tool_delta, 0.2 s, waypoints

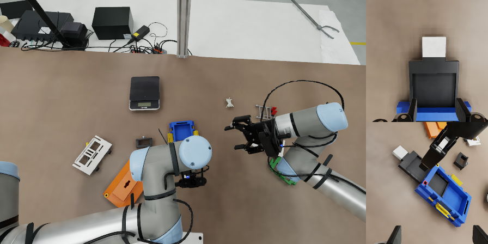R 200 584 185, -71 71 3, -51 -54 67, 88. L 36 668 115, -1 100 9, -99 0 -11, 52. Camera 725, 3 92 40, 100 -3 0

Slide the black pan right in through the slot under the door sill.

R500500500500500500500 L523500500499506500499
